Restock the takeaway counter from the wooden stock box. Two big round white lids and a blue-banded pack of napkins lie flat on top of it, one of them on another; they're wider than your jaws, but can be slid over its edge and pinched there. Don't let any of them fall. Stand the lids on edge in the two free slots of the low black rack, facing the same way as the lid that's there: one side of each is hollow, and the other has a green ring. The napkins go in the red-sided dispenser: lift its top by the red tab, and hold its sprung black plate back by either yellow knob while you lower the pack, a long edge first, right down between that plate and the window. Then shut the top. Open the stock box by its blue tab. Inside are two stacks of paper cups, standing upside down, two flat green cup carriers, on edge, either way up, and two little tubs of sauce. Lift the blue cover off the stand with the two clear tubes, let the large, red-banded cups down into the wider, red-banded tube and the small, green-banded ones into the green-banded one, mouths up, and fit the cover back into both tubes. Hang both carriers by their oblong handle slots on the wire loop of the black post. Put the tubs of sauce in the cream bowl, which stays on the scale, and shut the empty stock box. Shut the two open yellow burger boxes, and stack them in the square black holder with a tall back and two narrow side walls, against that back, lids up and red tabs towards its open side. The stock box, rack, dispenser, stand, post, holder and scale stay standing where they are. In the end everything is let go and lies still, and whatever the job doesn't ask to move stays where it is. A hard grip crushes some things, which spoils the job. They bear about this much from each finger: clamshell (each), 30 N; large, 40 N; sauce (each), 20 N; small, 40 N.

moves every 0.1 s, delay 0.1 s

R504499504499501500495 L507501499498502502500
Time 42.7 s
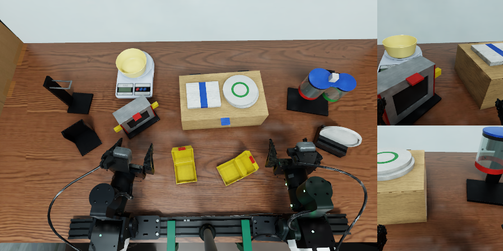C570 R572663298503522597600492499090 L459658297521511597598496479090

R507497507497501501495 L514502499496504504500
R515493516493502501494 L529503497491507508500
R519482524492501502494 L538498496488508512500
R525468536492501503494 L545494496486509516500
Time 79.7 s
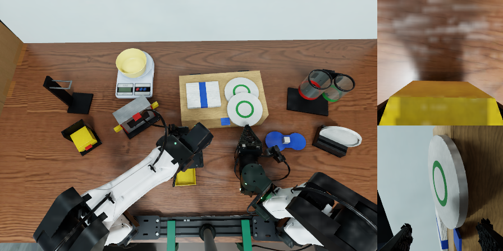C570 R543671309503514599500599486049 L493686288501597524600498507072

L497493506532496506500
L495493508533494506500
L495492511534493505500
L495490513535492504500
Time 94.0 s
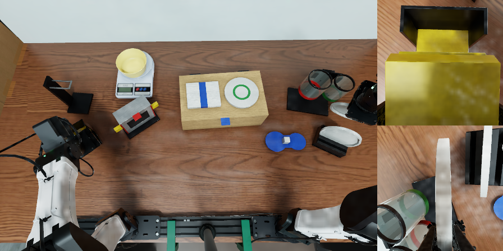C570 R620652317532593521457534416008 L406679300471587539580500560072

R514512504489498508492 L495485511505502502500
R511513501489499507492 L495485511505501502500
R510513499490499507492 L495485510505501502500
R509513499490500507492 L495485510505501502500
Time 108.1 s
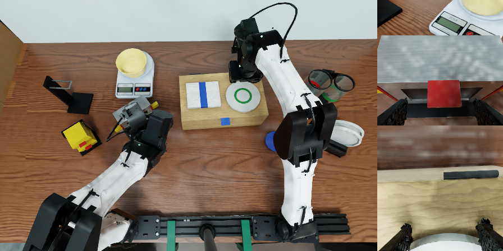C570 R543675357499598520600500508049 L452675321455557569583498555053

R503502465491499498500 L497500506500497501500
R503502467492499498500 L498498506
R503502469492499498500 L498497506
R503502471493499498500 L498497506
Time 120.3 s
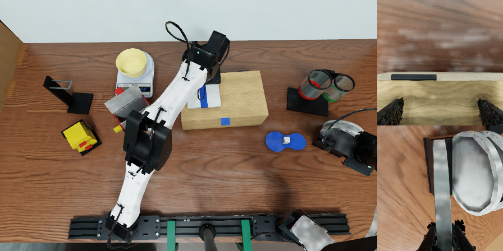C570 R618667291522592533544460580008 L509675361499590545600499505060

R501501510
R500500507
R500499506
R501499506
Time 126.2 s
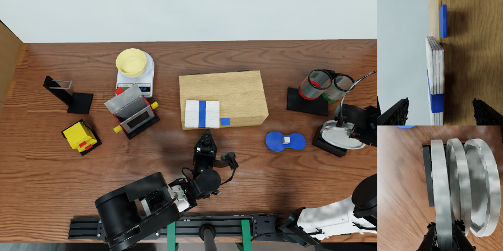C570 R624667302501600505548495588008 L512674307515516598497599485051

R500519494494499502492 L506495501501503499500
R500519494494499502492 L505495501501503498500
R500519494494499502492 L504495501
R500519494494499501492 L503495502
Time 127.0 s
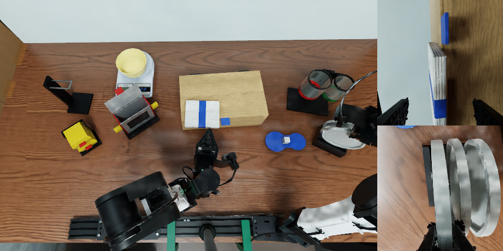C570 R624667302501600505548495588008 L514673307518515597496599485051

R500519494494499502492 L500498500
R500519494494500502492 L500498500
R500519494494499502492
R500519494494499502492
R500519494494499502492
R500519494494499502492
R500519494494499502492
R500519494494499502492
R500519494494499502492
R500517494494500501492 L499498503
R500515494494500501492 L497498506
R500510494495500501492 L493498512
R500505494496501501492 L491498515
R500501493496501500492 L494499517
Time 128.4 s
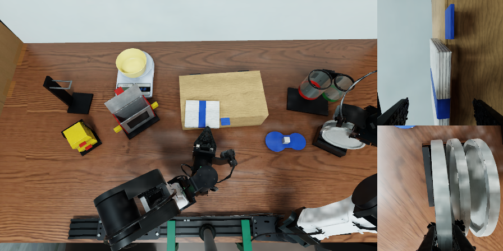C570 R624667303502600505548495588008 L512672310517514598498599486051

R499497492497502500492 L499500516
R499497490500502498492 L505499515
R498497487503502497492 L508499514
R495497483505501495492 L507500510
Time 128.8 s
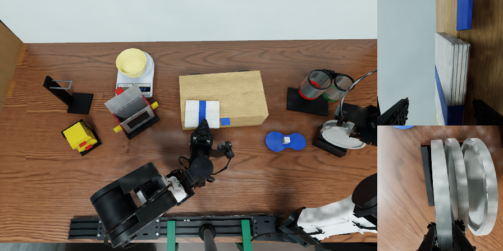C570 R624667303502600506549494587008 L510671316517513598500599487051

R492497481506501495492 L505501507498501503500
R491498480507500495492 L503502503498501504500
R491501479507500496492 L502499502
R491502478507500496492 L501498502
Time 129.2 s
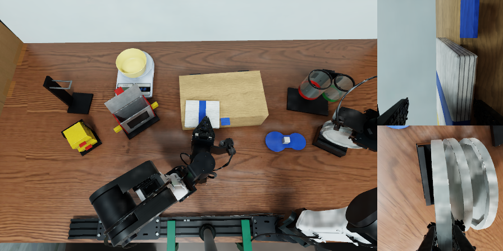C570 R623666301509598515548482586008 L512671317517515597498599485051

R491502479507500496492 L501497502
R491503480507499496492 L501497502
R490503480507499496492 L501497501
R490504480507499496492 L501497501500500500492
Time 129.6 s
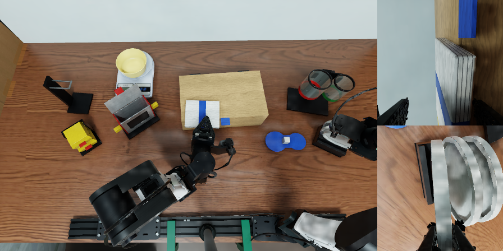C570 R621666297515595526548470583008 L512671318517515597497599485051

R490505481506499496492 L501497501500500500492
R493505484503499497492 L501498500500500500484
R494506486502499499492 L500498500501500499484
R496507489502499499492 L500498500501500499484
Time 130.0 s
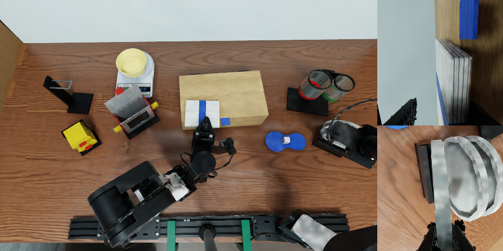C570 R619665295520592533546461580008 L512671318518516597496599485034

R497508492 L500499500501500499484
R497508495499498500492 L500500500500500500485
R498508496 L500500500500500500488
R499509497497499501492 L500500500500500500490
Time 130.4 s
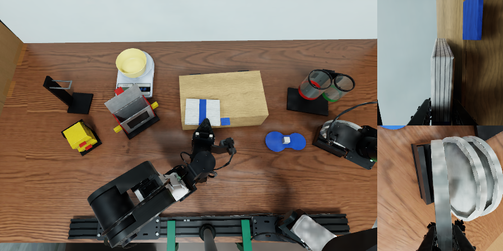C570 R620666295521591536546458579008 L512670318518515597497599485014

R500510497497499501492 L500500500500500500495
R500509497497499501492 L500500500500500500495
R500506497 L500501500500500500494
R500505496
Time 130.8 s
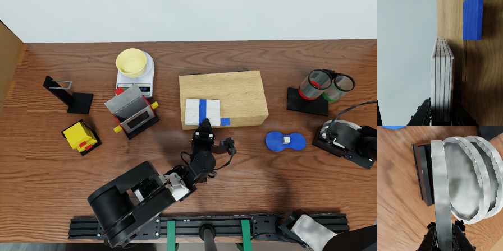C570 R620667295520591535546460579008 L512670318518515597497599485014

R500504496
R500504496
R500504496
R500504496
R500504497
R500504497
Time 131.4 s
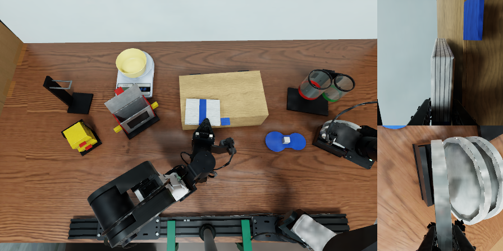C570 R620667295520592535545460580008 L512670318518515597497599486014

R499504497
R499504498
R499503498
R499503498
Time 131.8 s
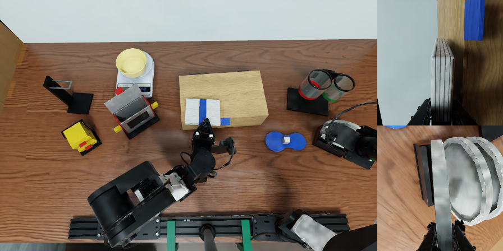C570 R620667295520592535544460580008 L512670318518515597497599486014

R500502498
hold
hold
hold
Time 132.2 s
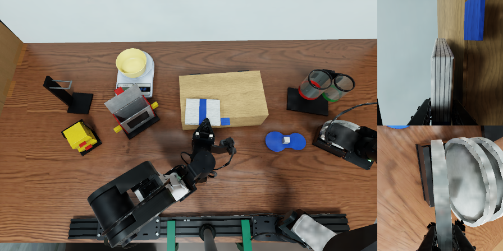C570 R619668295519592534545461580008 L512670318518515597497599486014

R502500499499501500492
R503501498
R504502498499502501492
R504502499
R503501498
R501500498
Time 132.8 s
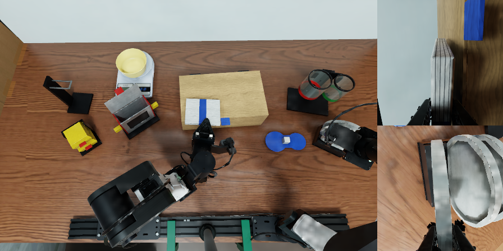C570 R620669294519592533546462581008 L512670318518515597497599486014

R500500497
R499500495
R498500494
R497500493
R496499492
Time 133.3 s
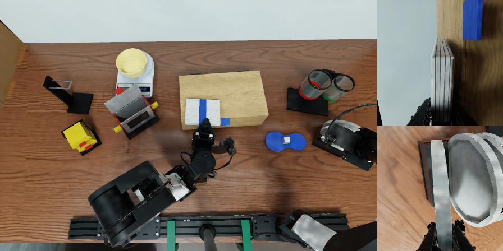C570 R620670294519592533546462580008 L512670318518515597497599485014

R496499492
R497499493
R497499494
R497499494
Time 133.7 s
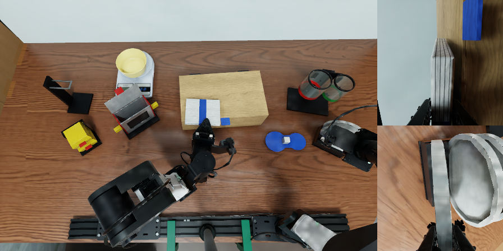C570 R620670293519592533545461580008 L512670318518515597497599485014

R497499494
R497499494
R498499495
R499499497
R499499498
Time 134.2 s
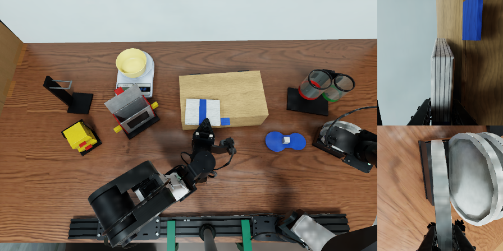C570 R620669293520592534546461580008 L512670318518515597497599485014

hold
hold
hold
hold
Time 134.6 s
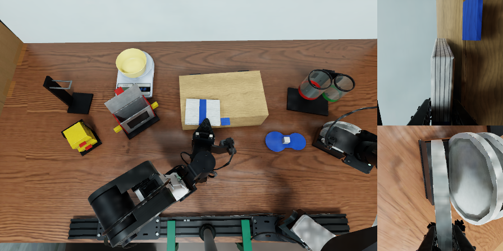C570 R619669292520592534546461580008 L512670318518515597497599485014

R499501500 L499497500
R499502500 L499495500
R499502501499500501492 L500488499
R499503503498500501492 L501480498
R500503505496500502492 L499469497500500499490
R501503506494500503492 L499460496500499497490
R504503507493501504492 L492458499497496494490
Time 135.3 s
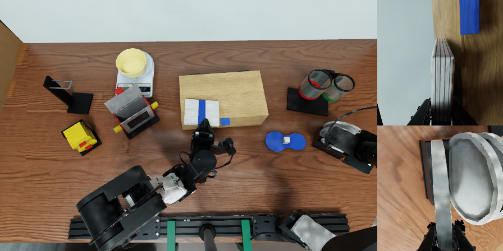C570 R619669292519593532547463580008 L511669317517520597491598481014

R504502509494501503492 L486459503495492490490
R504501510494501503492 L479464505491489487490
R505500510494501502492 L474467507489486486490
R505501511494500502492 L472467507488484484490
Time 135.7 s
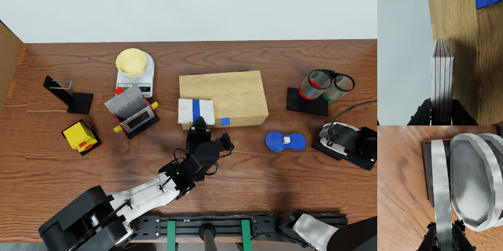C570 R620670293514595526548470582008 L505664317510534594489594467014

R505501511494500502492 L474466507488484482490
R505500511494500502492 L472466507486483482490
R505500511494501502492 L470467508485482482490
R505500511494501502492 L467467508483480481490
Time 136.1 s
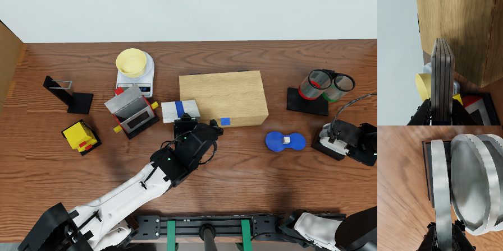C570 R620670294511597520549477584008 L493661318494554584500584446014

R505501512494500502492 L465467508481479481490
R506502512494500502492 L463468508478478482490
R506503513494500502492 L462473509476477483490
R506503513494500502492 L462480509473477485490
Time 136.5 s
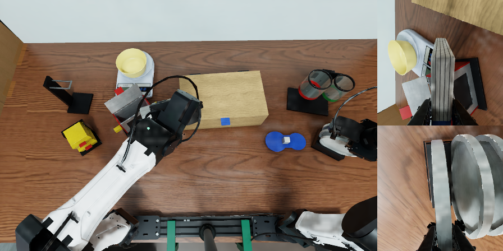C570 R621670296507599513550485585008 L477652319482576562524564427014

R506504513495500502492 L462482508472477485490
R506504513495500502492 L466484509474480486490
R507503514495500501492 L470487510477483487490
R506503513496500501492 L480495512483489488490
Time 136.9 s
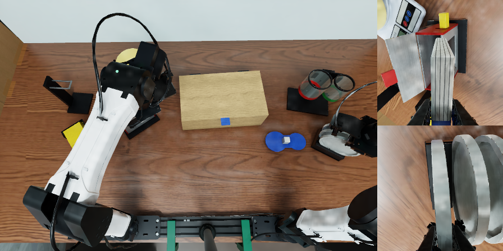C570 R622671297503600507551493586008 L461647321478594525550533420014

R506503512 L487502514487494489490
R505501511 L493506512490499491490
R504500511 L496508510491501492490
R504500511 L498508506494502493490
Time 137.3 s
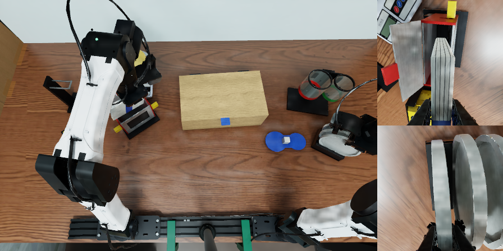C570 R623672298501600503551497586008 L454648327486599510560516422014

R504499510 L500508503495502495490
R504499510 L501505500497502496490
R504499509 L502503500497502497490
R504499508 L501501498498502498490
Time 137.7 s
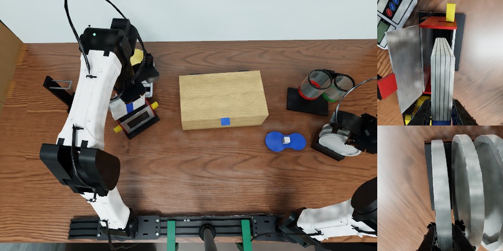C570 R623672298501600502551498586008 L453652329491599505560510421014

R502498506 L501500498
R502498505 L501499497
R502498505 L500499496
R502499504 L500499496
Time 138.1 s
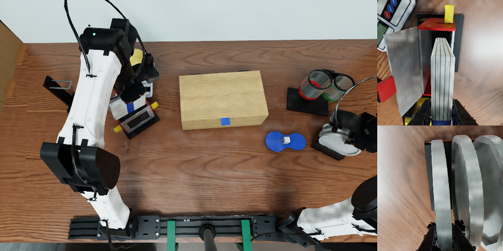C570 R623672299501600501551498586008 L454652329492600504559509420014

R502499503 L500499496
R501499502 L500499497
L500499498
L500499498
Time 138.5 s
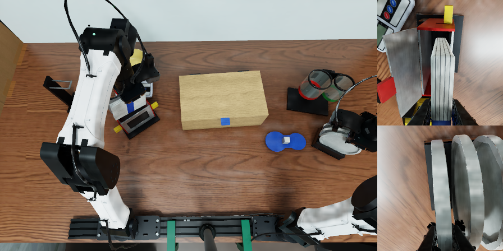C570 R623672300502600502551497586008 L454652329492600504559508420014

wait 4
R500501501499500501492
R500502501
R500505501
R499507500497500502492
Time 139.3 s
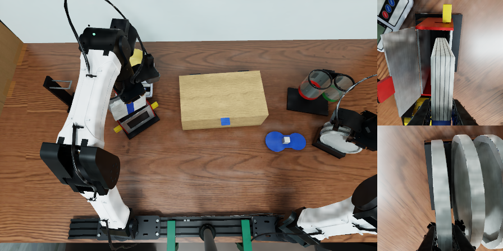C570 R624672300502600503551496586008 L454652328492600504559508419014

R499508500497500502492
R499507499497500502492
R498504498
R498503498
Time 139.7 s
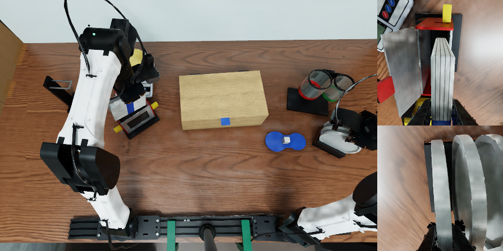C570 R624673301501600502551498586008 L454652328492600504559508419014

R498503498498500501514
R497503498498500501508
R497502498499500501505
R497502497
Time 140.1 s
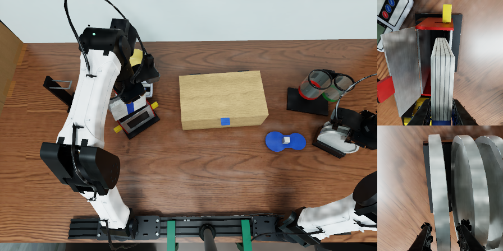C570 R624673301501600502551498586017 L454652328492600504559508419014

R498503496
R498502496
R498502496
R498499496
R498495497501500499500
R499486498504501497500
R500476497506501495500
R495463498510501493500
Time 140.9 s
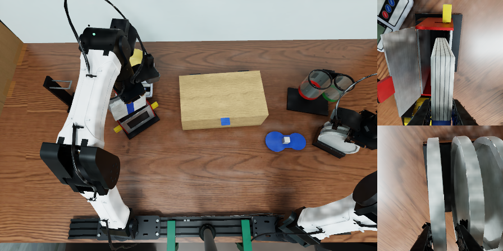C570 R624673301502600502551497586016 L454652328492600504559508419014

R491454499513502492500
R469457503511506498493
R448465506509510506493
R429477510507515513491
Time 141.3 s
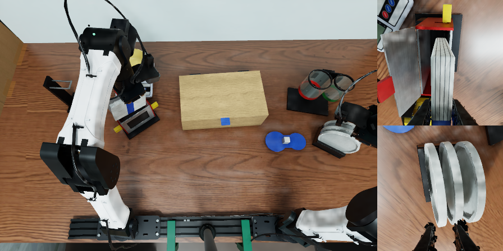C570 R619661302507599512552486584011 L454652328492600504559508419014

R423483513507520517492
R418490512506523520500
R416496510505525522500
R415498509504525523500
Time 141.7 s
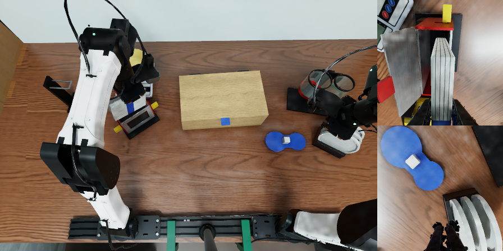C570 R594657308494598517564490576000 L454652328492600504559508419014

R415497511505526523500
R416498510504526523500
R417500508502527524500
R418501507501527525500
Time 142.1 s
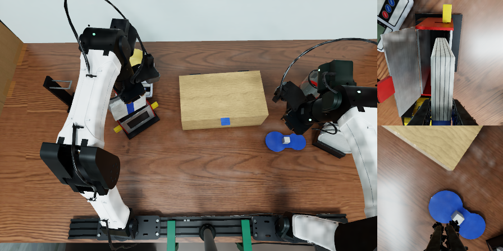C570 R566658313478594526578501563000 L454652328492600504559508419014

R419501507500527525500
R421501506499527525500
R423502505498527524500
R425505506496526524500
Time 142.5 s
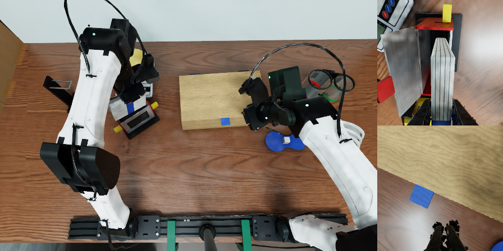C570 R536659319462585537586517548000 L454652328492600504559508419014

R428510508495527522500
R432518510494527520500
R434523510494527519500
R436524512495527518500
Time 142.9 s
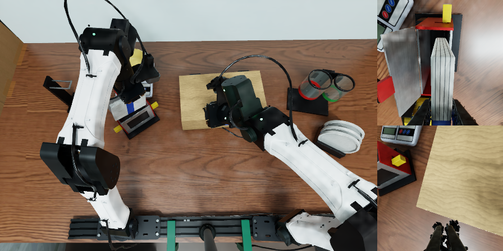C570 R506659322448572546585540533000 L454652328492600504559508419014

R437525514495527518500
R441527517496527517500
R442523521499526517500
R456516524501522513500
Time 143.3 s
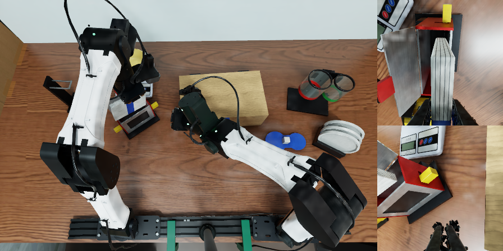C570 R481670324445564554581557515000 L454652328492600504559508419014

R470515524502518509500
R487513527502514505500
R494513527503510503500
R497509522503507502500
